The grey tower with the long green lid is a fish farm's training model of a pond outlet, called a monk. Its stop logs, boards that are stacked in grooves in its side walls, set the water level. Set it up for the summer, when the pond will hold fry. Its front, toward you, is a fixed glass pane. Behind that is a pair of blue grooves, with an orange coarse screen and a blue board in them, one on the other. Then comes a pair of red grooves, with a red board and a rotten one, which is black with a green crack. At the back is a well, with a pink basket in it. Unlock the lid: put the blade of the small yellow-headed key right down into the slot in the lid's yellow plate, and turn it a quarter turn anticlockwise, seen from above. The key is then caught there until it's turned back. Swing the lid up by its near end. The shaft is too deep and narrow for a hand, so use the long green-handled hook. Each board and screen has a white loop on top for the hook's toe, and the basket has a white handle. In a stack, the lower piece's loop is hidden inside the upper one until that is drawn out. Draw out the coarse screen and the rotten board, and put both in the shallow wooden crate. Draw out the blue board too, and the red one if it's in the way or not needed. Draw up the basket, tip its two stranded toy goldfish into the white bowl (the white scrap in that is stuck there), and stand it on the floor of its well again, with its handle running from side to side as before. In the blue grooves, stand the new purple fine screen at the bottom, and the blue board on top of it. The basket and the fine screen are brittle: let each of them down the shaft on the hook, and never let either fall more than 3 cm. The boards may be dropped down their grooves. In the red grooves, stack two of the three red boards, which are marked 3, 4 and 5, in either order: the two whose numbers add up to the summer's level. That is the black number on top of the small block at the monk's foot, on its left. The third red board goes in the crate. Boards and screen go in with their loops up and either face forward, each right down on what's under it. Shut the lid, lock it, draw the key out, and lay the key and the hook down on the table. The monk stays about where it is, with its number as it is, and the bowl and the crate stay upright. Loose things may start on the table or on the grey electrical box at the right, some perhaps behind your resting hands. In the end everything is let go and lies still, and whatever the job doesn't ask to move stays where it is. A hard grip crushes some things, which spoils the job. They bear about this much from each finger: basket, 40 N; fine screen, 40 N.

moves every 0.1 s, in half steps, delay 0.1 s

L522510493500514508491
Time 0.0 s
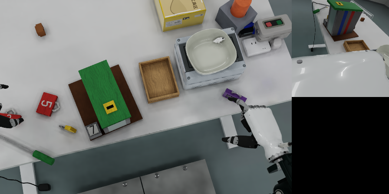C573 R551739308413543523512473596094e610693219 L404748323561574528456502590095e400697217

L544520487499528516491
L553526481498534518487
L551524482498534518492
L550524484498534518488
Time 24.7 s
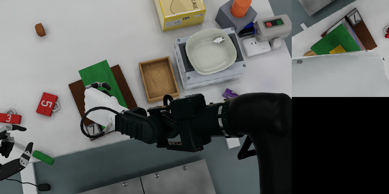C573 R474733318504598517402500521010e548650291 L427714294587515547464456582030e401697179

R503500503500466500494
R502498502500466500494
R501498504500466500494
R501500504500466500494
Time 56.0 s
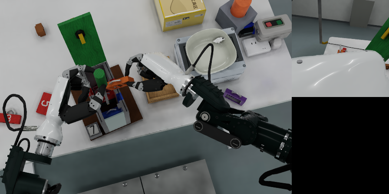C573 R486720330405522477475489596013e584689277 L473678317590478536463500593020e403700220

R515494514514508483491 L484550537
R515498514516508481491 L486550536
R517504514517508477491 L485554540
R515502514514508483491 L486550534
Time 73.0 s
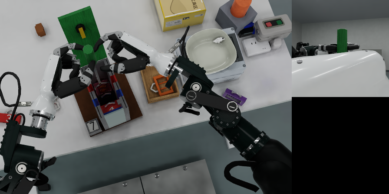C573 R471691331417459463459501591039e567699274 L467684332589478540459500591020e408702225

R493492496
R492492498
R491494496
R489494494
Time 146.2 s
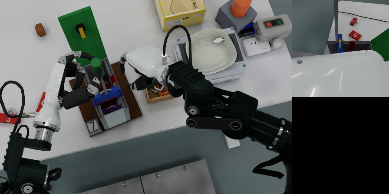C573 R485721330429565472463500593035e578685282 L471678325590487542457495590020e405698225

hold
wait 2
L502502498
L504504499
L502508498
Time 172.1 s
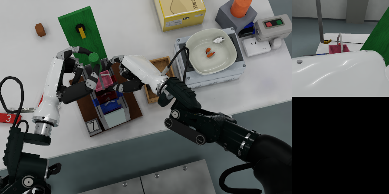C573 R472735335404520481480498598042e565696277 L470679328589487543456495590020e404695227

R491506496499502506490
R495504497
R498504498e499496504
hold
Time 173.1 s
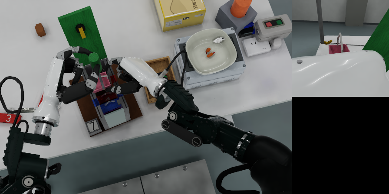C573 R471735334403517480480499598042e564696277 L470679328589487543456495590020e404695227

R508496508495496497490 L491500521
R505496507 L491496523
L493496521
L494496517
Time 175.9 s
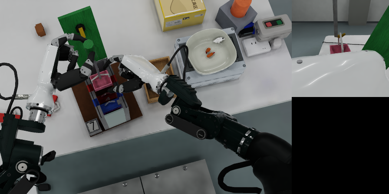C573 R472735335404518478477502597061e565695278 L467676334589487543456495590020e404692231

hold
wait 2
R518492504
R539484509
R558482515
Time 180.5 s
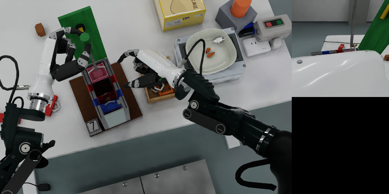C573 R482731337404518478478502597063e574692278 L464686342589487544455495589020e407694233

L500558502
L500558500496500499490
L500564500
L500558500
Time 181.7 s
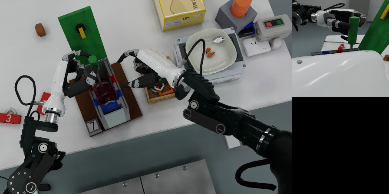C573 R482731337404518478478502597063e574692278 L463718343589488544455496589020e415705230

L502506498
L505500487
L509500475
L507500477
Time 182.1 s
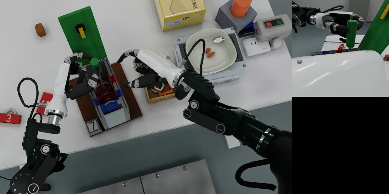C573 R482731337404518478478502597063e574692278 L465719342589487544455497589020e416706229

L503496484
L499482494
L496472499
L494440501
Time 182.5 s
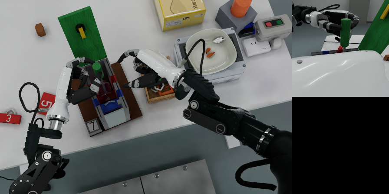C573 R482731337404518478478502597063e574692278 L466718339589488544456497590020e414705227

L493412503
L495394503
L496396501e479474510
L496394501e483474513
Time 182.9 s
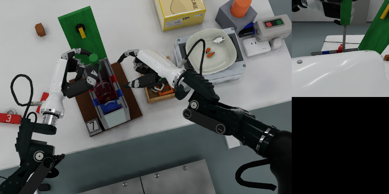C573 R482731337404518478478502597063e574692278 L466702339589488544455498589020e409701228

L498396502
L498434502
L498472500
L496498499
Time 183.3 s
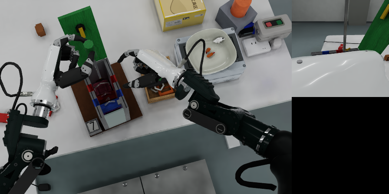C573 R482731337404518478478502597063e574692278 L466687339589488544455497589020e407696231

hold
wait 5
L499506496499502516490
L498514489497504532490
L497520485496506538490
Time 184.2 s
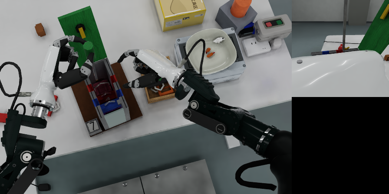C573 R482731337404518478478502597063e574692278 L465688338590495543456495590020e405694231

L495526485494506538490
L489540483494506538490
L488548481494506538490
L484560480494506538490
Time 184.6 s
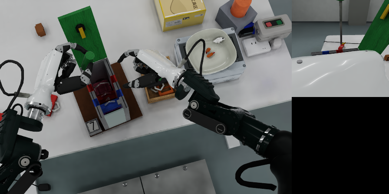C573 R482731337404518478478502597063e574692278 L464695335590521539463488592020e401688230

L482562480494506538490
L487540487495502523490e488476499
L487538487495504521490e490478500
L483552482494506527490
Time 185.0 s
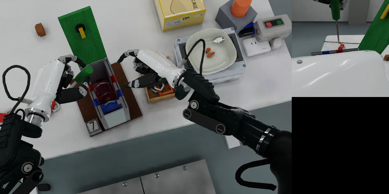C573 R482731337404518478478502597063e574692278 L461706331584542535469484594020e398684229

L485546484495504521490
L483546484495504523490
L478556481494504529490
L481548484493504523490
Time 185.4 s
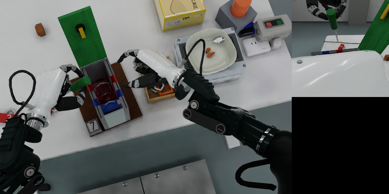C573 R482731337404518478478502597063e574692278 L458716328576558530475483595020e397682229

L480548481493504521490
L474556480494504527490
L476554480495504523490
L476552478493504523490
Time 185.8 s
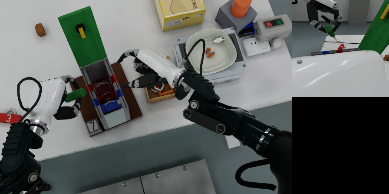C573 R482731337404518478478502597063e574692278 L454726324566571525481483597020e396681228

L470560477492504525490e498492502
L472558478493504523490
L469554481495504523490
L468558479492504525490
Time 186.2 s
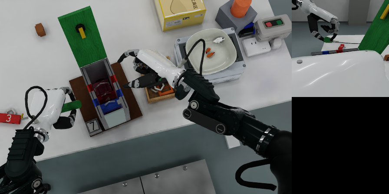C573 R482731337404518478478502597063e574692278 L449738319554582519487485598020e396680228

L468564477492504525490
L472566478493504523490
L475568476493504523490
L475568476493504523490
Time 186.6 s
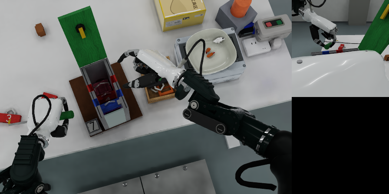C573 R482731337404518478478502597063e574692278 L442750315539591515492488599020e396682228

L487542483495502513490
L485542482495502511490e508524493
L478554481494504517490e510530492
L477566476492502517490
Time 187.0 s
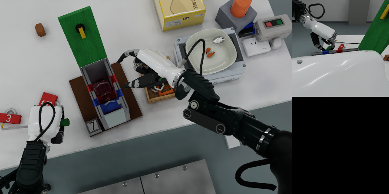C573 R482731337404518478478502597063e574692278 L436761311525596510496491599020e398685228

L487546485495502511490
L492538488496502507490
L495534493497502505490
L498536491497502505490e512528490
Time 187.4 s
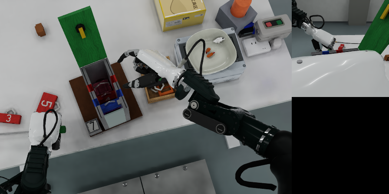C573 R482731337404518478478502597063e574692278 L434769309519598508497493600020e400689227

L499528494e511530488
L502526492
L501518496500500502490
L504514499
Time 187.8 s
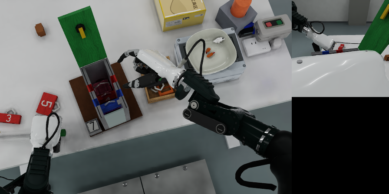C573 R482731337404518478478502597063e574692278 L433774308517598507498494600020e401693226

L504514499
L503516497
L504516499e509522488
L505516497e509524486
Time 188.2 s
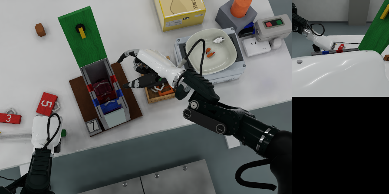C573 R482731337404518478478502597063e574692278 L433776309516598507498493600020e402695226

L505512495498500498530
L503506497498500500530
L502502500500500500521
L504502501500500500506
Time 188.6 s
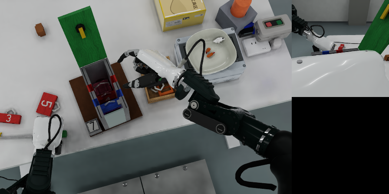C573 R482731337404518478478502597063e574692278 L433777308516598506498494600040e403697224

L504502501
hold
hold
hold
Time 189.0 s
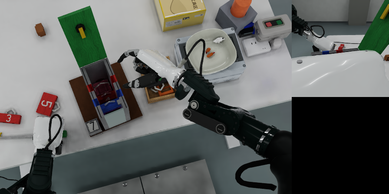C573 R482731337404518478478502597063e574692278 L433777308517598507498494600040e403696224

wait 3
L496470499
L490442498
L476448507501502506500
L469474512500502510500
L473488510500502510500e499504494
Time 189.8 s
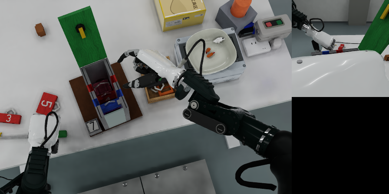C573 R482731337404518478478502597063e574692278 L431770308515599506499495600040e400693224

L478492507500502510500e500508490
L483498502499500506500
L489498504499500504500
L489496506499500504500
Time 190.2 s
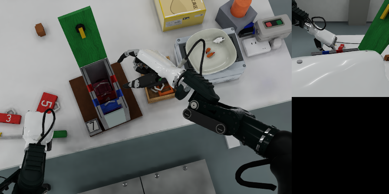C573 R482731337404518478478502597063e574692278 L427769309509600505500495600040e400693223

L486494507501502506500
L486494507501502506500e502508492
L491496502e503512488
hold
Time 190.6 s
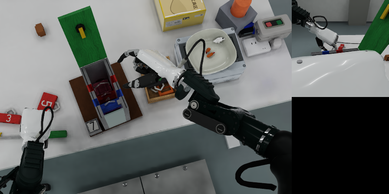C573 R482731337404518478478502597063e574692278 L424768311505600505501495600040e400694223

L503502497
hold
hold
Le494476519
Le490454537
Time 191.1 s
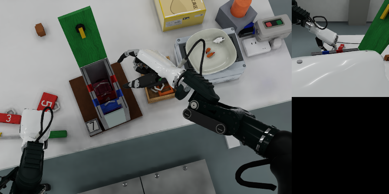C573 R482731337404518478478502597063e574692278 L425768310506600504501495600040e400694223

L492492507e493446543
L492494507
L490492506
L491494504
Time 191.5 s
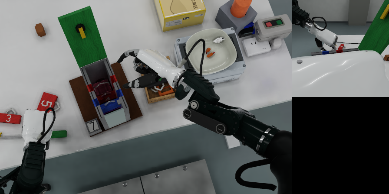C573 R482731337404518478478502597063e574692278 L426768310505600504503496600040e399688227

L493496503
L498498502
hold
hold
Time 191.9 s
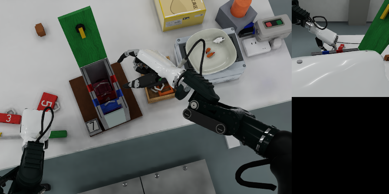C573 R482731337404518478478502597064e574692278 L425768311505600505502495600040e399687228

hold
hold
hold
L471502510499502512506
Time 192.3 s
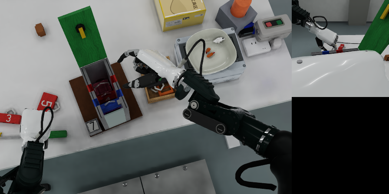C573 R482731337404518478478502597064e574692278 L425768311505600505501495600040e399686229

L444504523497504524506
L450502522497504522505
L454502523497504522505
L443504524496506528505
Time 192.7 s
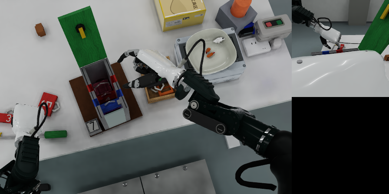C573 R482731337404518478478502597064e574692278 L415769314491600503504497600043e400685231

L454502523497504522500e510512508
L456502523497504522505e513514507
L451508518497504522505
L453508516497504522500
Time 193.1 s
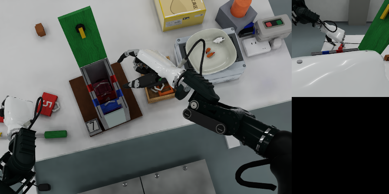C573 R482731337404518478478502597064e574692278 L403769318474596502507500600046e402686233

L477518513499502512500
L494528507
L502534498
L501530496
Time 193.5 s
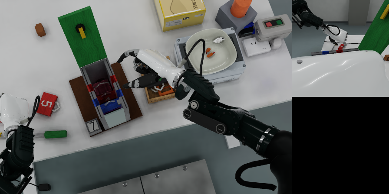C573 R482731337404518478478502597064e574692278 L398772321466594502508500600047e405689235

L502524498
L502518498
L502518498
L503518497
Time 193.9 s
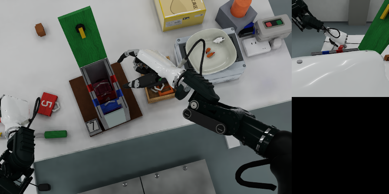C573 R482731337404518478478502597064e574692278 L397776321466594502508501600047e407691236

L503518497
L502518498
L502512498498502500460
L505508497498502500460
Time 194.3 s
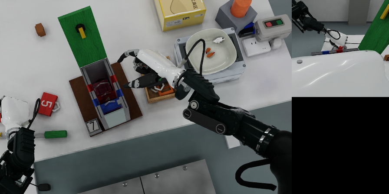C573 R482731337404518478478502597064e574692278 L397778321466594502508501600039e408692236

L505504497498500500481
L504504499500500500483
L504504499500500498483
L504504499500500498483
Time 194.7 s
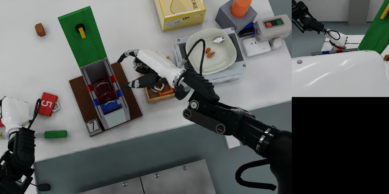C573 R482731337404518478478502597064e574692278 L397778321466594502508501600029e408693236

hold
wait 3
R499496494487496505500 L506472499499500496490
R501490486474494509500 L510442500497502493490
R503490495482498506500 L499442506
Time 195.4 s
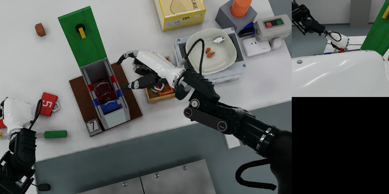C573 R482731336404514474475508597064e574692278 L399777320469595500509503600029e407691235

R504490493480496508496 L509450504502500482490
R501488486471494510500 L531450501497500467490
R505488489467496511500 L534440505498500463490
R503486488467494511500 L534444505500502463490
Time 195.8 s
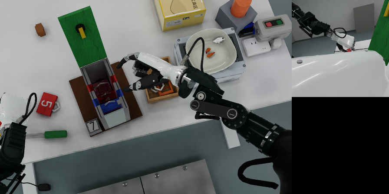C573 R482728333405502470471525592064e576692278 L405767320486599499510503599029e400684233

R505486489467494511500 L534448501498502463490
R505486489469496512500 L534448501498500463490
R503488488467496511493 L536446504498500463490
R503488486467494511493 L534448501498502463490
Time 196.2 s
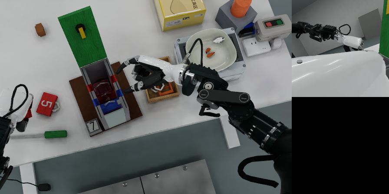C573 R483725329407485467464544582062e576691278 L414757320515599496512502599029e396678229

R503488486467494511495 L534448501498502463490
R499486485467494511500 L534450501496500462490
R499486485467494511500 L534450503496500462490
R500486484467494511500 L536452504498502463490
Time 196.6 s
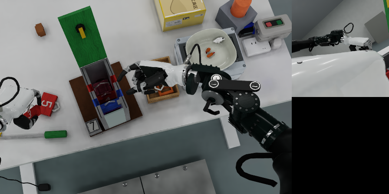C573 R483723326410469469456560567055e575691278 L424748319543590493514502599029e394676227

R500488484467494511495 L536452502498502463490
R500488484467492511495 L537454500498500463490
R499490485467494511495 L535456499496500462490
R499488485467494511500 L537458500496502462490
